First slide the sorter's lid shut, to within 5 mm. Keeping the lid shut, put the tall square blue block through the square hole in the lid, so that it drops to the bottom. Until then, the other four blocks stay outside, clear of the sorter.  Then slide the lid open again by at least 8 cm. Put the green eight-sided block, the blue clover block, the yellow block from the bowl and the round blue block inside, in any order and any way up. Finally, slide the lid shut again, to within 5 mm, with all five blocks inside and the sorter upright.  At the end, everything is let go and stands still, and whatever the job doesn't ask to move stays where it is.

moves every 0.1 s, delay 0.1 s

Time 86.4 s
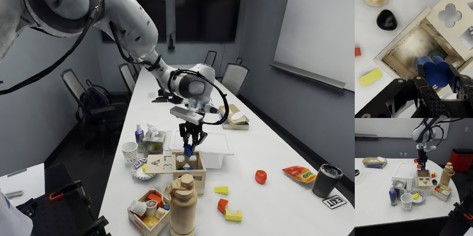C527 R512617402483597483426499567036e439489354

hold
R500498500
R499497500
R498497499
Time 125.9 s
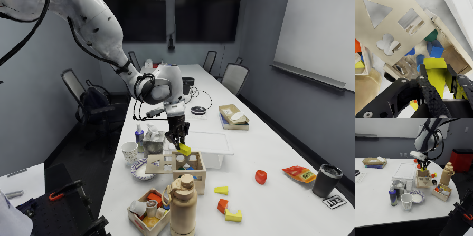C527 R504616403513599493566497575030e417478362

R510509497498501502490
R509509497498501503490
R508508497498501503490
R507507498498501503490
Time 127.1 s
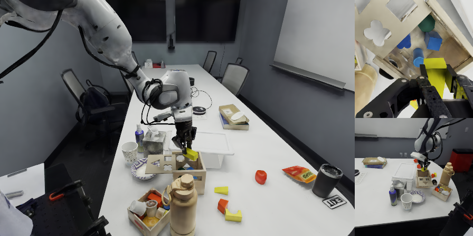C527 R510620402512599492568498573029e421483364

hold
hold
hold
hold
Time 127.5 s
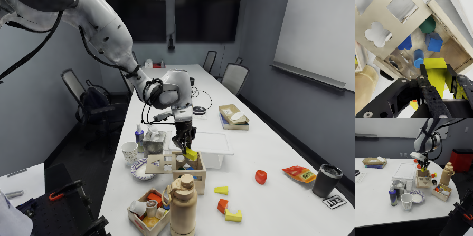C527 R510620402511599491568499573029e421483364

hold
hold
hold
R501511499
R503523498
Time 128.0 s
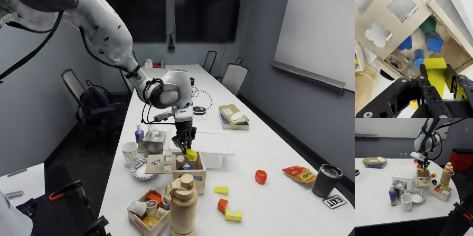C527 R510621402510599491568500573029e422484365

R505535497
R507540496
R509534498
R510529500
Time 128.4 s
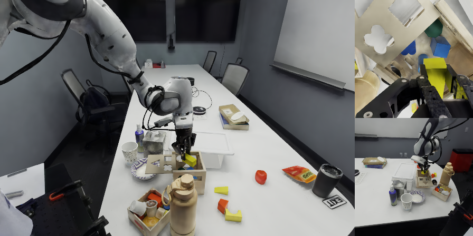C527 R509630400508599490568502573029e425489366

R509523502
R509518503501500497490
R508516502
R508514502501500497490
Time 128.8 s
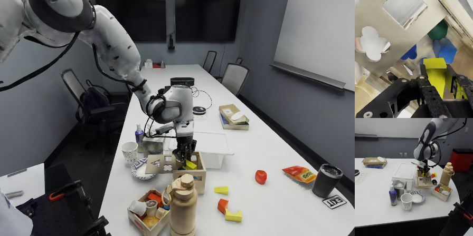C527 R510637399508599489569503573029e427493368

R508512502501500497490
R507510502501499497490
R507510502502499497490
R507510502502499497490
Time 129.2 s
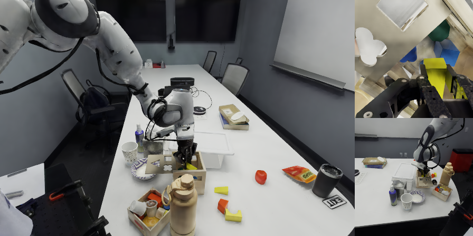C527 R510640399507599489569503573029e428496369

R507509502502500497490
R507506502501500497514
R506504502501499496510
R506501503501499496510
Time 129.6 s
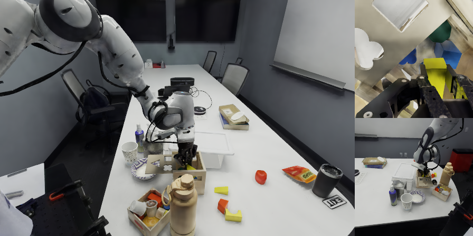C527 R511642399507599489569503573036e429497369

R505500502501499497500
R505500502501500497500
R504500502501500497500
R503501501
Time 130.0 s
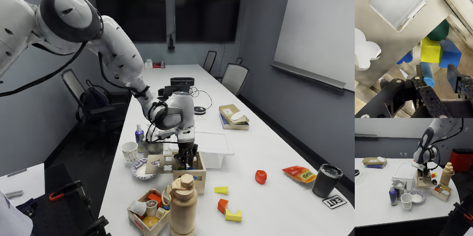C527 R512642400509599490568501573039e430498370

hold
hold
hold
hold
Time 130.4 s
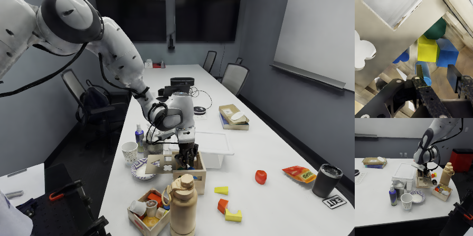C527 R512643400510599490568500573039e430498370

R498499499
R498498499
R498498499
R498498499
R499498500
R499498500
R499498500
R500498499
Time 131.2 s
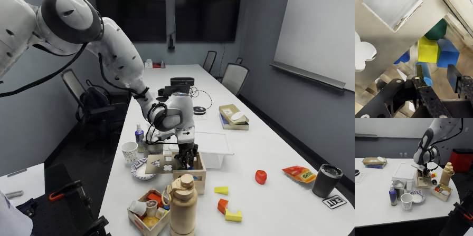C527 R512643400510599490569500573039e429498370

R500498499
R500498499
R500498499
R500498499
R500498499
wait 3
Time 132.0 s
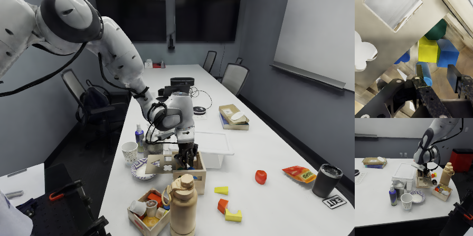C527 R512642400510599491569500573039e429498370

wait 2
R498493500
R496486499
R495472501
R493461503
R490448505500493502500
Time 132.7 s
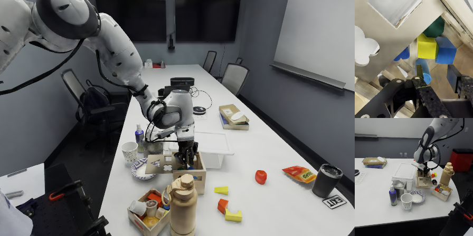C527 R512637400512599491569498573039e427494368

R485439504500487504500
R472447500499481505500
R460459496499478506500
R459474492499480506500
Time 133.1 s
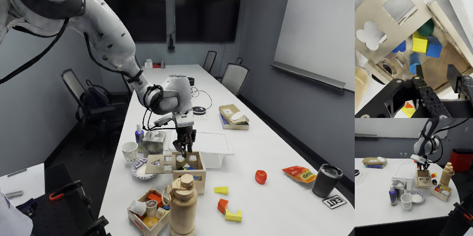C527 R508622403511599495559498581039e422484364

R453488491499481505500
R451496492499481505500
R449500493499480504500
R462500495500484502500
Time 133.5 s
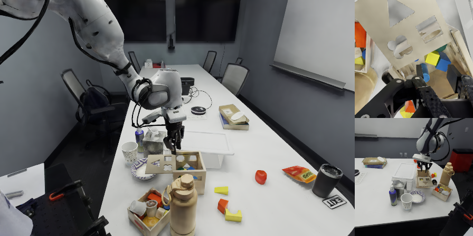C527 R496620401507600495547501588039e418477359

R462500496501484501500
R461499496501483501500
R456500496501482502500
R465499497501485502500
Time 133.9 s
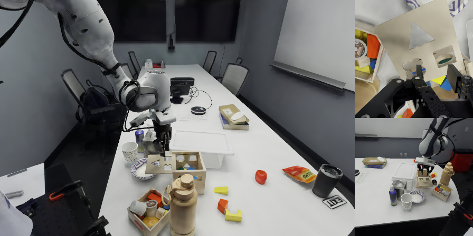C527 R482621400505600497532502595039e415472356

R464498497501485501500
R463498497501483501500
R457499497501482502500
R466498498501485501500
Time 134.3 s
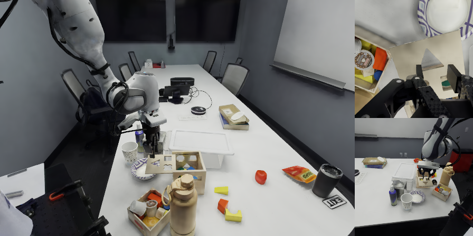C527 R472622399503600498521502598039e412470353

R466502498502484501500
R465507498502481501500
R467509498502482502500
R476522499502487501500
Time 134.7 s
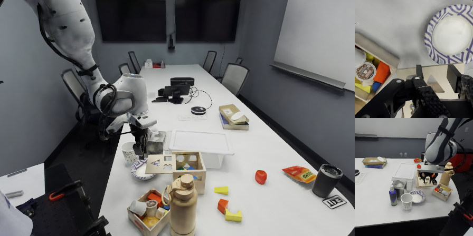C527 R458624398501600499504501600039e410468352

R487532500502492501500
R497531501501496500500
R513534503
R526533505
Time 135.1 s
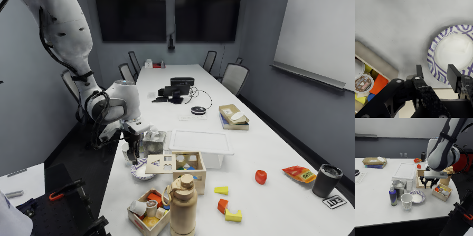C527 R454631396500600499498501600039e413470354

R540526509
R551519511
R542514512
R542511512
